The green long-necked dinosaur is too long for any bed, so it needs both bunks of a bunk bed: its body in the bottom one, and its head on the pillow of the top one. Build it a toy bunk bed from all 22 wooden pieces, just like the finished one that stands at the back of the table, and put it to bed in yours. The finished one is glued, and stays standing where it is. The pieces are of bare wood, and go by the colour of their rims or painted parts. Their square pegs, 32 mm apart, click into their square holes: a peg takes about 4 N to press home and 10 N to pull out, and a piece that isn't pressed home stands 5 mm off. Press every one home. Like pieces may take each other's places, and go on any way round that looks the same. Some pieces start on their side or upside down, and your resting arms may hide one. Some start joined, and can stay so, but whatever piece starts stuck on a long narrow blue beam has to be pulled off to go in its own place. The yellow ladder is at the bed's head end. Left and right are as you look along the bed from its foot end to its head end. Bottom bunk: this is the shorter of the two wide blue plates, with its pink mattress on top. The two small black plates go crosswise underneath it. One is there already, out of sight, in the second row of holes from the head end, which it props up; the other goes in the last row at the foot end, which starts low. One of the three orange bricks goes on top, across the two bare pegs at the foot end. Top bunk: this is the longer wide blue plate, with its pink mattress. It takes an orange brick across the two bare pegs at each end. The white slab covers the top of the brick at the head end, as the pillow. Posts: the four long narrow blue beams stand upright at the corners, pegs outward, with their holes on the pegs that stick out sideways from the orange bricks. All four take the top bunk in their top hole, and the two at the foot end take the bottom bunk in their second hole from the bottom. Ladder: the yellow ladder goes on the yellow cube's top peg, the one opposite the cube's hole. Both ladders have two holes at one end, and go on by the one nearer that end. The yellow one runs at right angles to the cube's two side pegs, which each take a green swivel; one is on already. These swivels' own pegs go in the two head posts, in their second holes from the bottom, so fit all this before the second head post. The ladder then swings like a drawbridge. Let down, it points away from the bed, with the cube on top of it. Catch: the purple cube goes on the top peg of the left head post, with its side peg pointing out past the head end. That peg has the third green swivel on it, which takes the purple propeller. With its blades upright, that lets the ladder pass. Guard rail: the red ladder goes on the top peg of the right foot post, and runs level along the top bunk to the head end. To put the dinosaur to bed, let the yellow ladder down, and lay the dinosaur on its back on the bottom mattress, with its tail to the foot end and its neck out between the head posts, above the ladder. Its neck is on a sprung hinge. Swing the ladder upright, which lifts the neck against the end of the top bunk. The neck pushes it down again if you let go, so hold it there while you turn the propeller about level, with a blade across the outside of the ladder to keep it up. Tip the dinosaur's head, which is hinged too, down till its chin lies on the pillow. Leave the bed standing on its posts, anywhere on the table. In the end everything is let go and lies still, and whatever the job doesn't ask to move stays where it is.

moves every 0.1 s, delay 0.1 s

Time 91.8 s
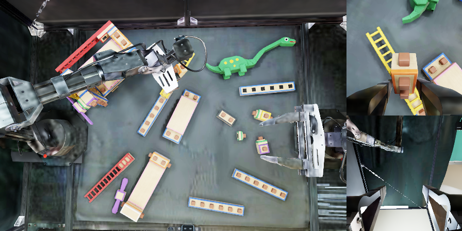C584 R542623247402480500500499400060 L493690303537592513455506589031

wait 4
L503498499495493498490
L505498497490487497490
L507497497488483496490
L506497498487482497490
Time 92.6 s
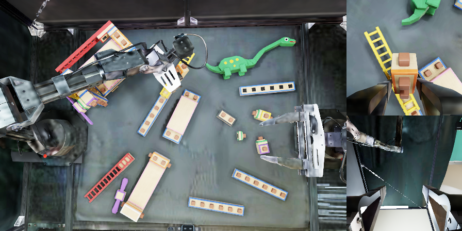C584 R542623247402480500500499400060 L494689302539592510447513584031

L504499499487481498490
L502501499486482499490
L501503499486482499490
L501503499486481500490
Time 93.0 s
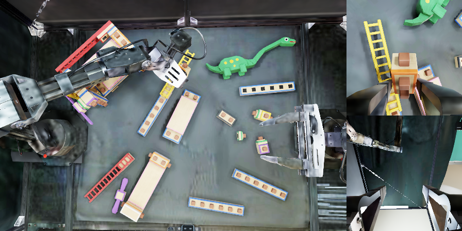C584 R542623247402480500500499400060 L497689300540591503429529564031

L501503499486481500490
L502502498486482500490
L502503498486482501490
L502502498486482501490
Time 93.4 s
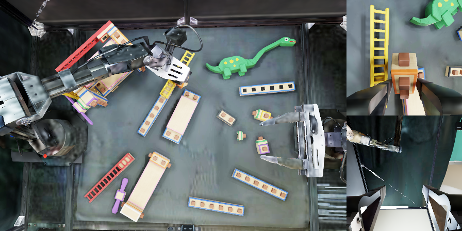C584 R542623247402480500500499400060 L498690299540591497416538539031

L502502498486482501490
L502502498486482501490
L502501499486482501490
L502501498486482501490
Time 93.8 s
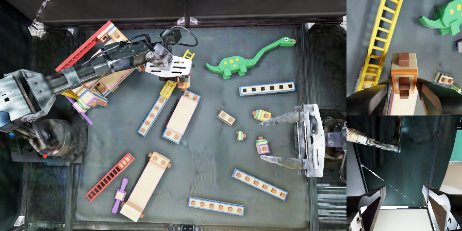C584 R542623247402480500500499400060 L500691297541591490410542512031

L502501498486483502490
L502501498486483502490
L502501498485483503490
L502500498485482503490
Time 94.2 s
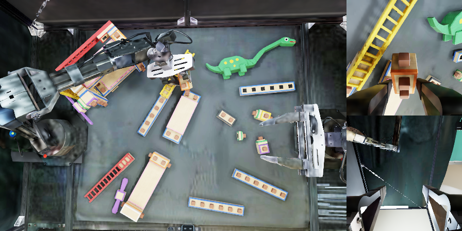C584 R542623247402480500500499400060 L502691296542589484410540485031

L502500498485482503490
L502500498485483503490
L503499498485483503490
L503499498485483503490
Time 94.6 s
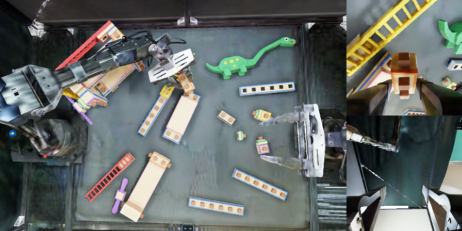C584 R542623247402480500500499400060 L504691295543587477415532458031

L503498498485483503490
L503498498485483504490
L503498498485483504490
L504498498484484504490
